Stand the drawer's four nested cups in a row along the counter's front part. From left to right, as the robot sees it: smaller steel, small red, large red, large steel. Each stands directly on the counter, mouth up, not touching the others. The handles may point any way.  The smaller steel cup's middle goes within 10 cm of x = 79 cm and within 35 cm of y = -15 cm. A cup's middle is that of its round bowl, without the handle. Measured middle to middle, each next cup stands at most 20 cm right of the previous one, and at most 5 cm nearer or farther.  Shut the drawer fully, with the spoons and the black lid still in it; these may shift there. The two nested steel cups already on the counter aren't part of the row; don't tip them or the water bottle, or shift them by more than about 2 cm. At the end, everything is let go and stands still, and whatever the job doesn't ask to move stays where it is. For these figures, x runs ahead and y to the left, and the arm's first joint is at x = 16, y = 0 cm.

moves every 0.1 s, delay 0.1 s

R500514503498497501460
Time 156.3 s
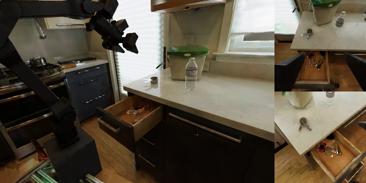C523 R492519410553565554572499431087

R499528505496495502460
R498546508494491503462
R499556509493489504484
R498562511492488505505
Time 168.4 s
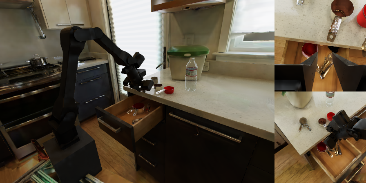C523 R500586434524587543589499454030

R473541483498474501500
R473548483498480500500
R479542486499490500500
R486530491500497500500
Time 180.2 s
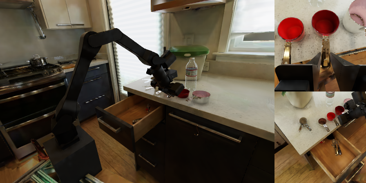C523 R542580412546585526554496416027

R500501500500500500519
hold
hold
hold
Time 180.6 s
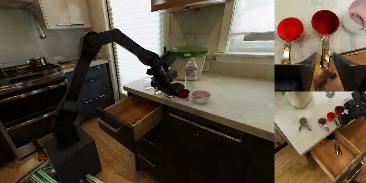C523 R542580412546585526554496416036

hold
R487495491
R475491482
R457492478498499502500
R445496477497498504500
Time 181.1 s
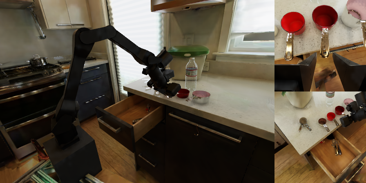C523 R533577407545585525554496416036

R436503481496496507500
R435508484495496508500
R434509486494496508500
R433508486494496508500
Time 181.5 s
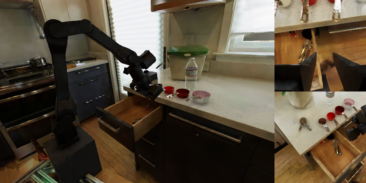C523 R507578400535591522560496420036

R434507485494495508500
R434508485494495508500
R434507486495495508500
R434507486495496508500
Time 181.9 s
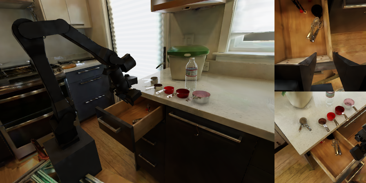C523 R480580395524596517566497424036

R434508486494496508500
R434508485494496508500
R440522488495496507500
R447536492495496506500
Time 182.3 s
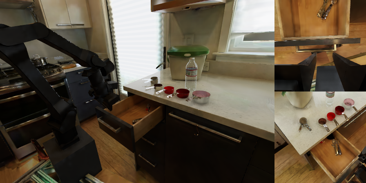C523 R454584390513599510570498429036

R467551499497498503500
R484559504
R494551505
R497540504
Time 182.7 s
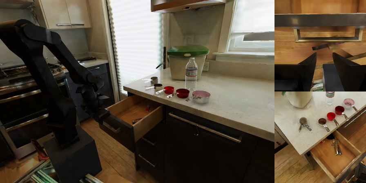C523 R445605391511599509571499430036

R499521502
R500507499
hold
hold
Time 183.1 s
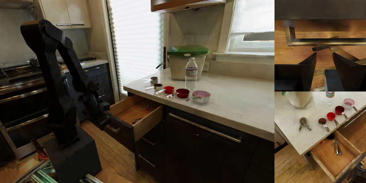C523 R445610390510599508571498430036

hold
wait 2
R504500505
R508500510
R509500510
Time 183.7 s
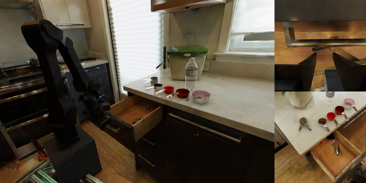C523 R447610392511599508571498429036

R507500507
R505500506
R505499507
R508499509502500499500
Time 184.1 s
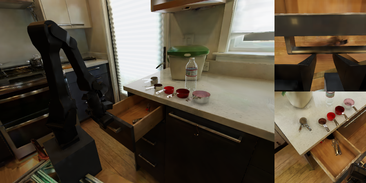C523 R449610394510599507571498430036

R510499511503500498500
R514499516505500497500
R518499520505500496500
R522499525506500494500
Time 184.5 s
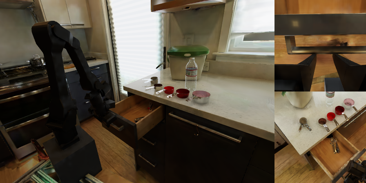C523 R453610399513598512571499430036

R526499528508500493500
R530498533509500492500
R533498536510500491500
R535498537510500491500
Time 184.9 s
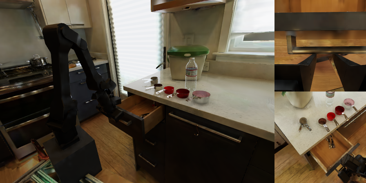C523 R465611410523595522571499430036

R535498538510500490500
R535498538510500491500
R535498537510500491500
R535497537510501491500
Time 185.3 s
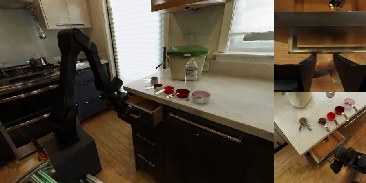C523 R478611425534588534571500430036

R534497537510501490500
R531498534508500492500
R528497531507500493500
R524497526506500495500
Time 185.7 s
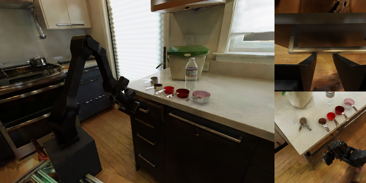C523 R491611438544579543571499430036

R520498521504500496500
R515497517503500497500
R512497514502500498500
R509498510
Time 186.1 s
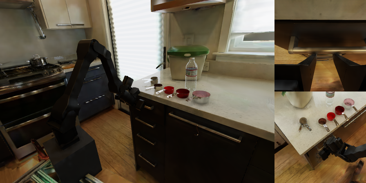C523 R498611445547575546571499429036

R507498508
R505499505
R504498506
R505498505
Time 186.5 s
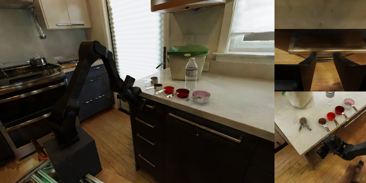C523 R499611446547575546571499429036

R504498505
R503498504
R504497504
R499497500
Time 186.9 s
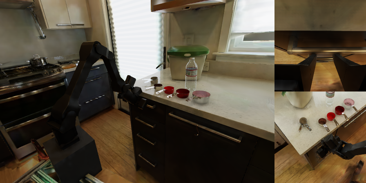C523 R500612447546576545571499430036

R496498496
R497498497
R498499500
hold
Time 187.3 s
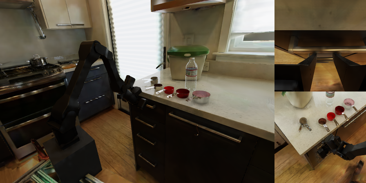C523 R499611446547575547571499429036

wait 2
R489497489
R480495477
R476482465501503499540
R479468459501506499540
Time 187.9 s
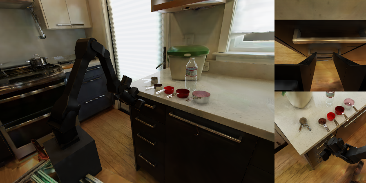C523 R493608438548574546570499429049

R493453462502510498537
R504446468503512497515
R510443471503513496500
R510445472503513496500
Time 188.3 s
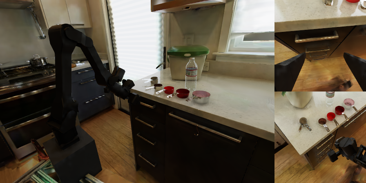C523 R492587425558570541558499419086

R508457479503510497500
R505468484502507498500
R502484492501504499500
R501495498
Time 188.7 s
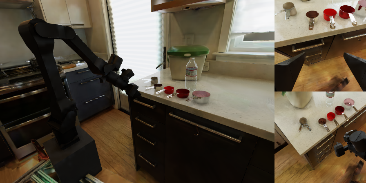C523 R495573419565567535549499413086

hold
hold
hold
hold
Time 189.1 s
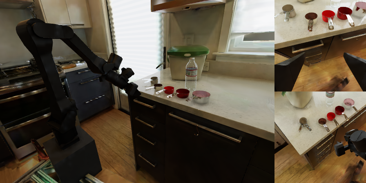C523 R495573419565567536549499413086

hold
hold
hold
hold
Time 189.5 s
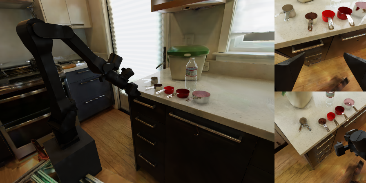C523 R495573419565567536549499413086

hold
hold
hold
hold
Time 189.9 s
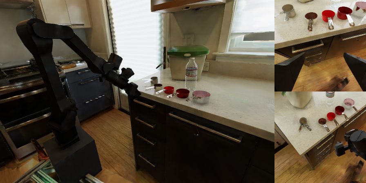C523 R495573419565567536549499413086

hold
hold
hold
hold
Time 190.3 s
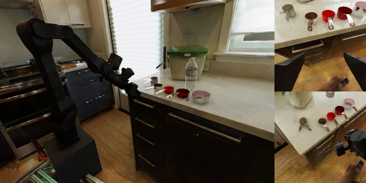C523 R495573419565567536549499413086

done
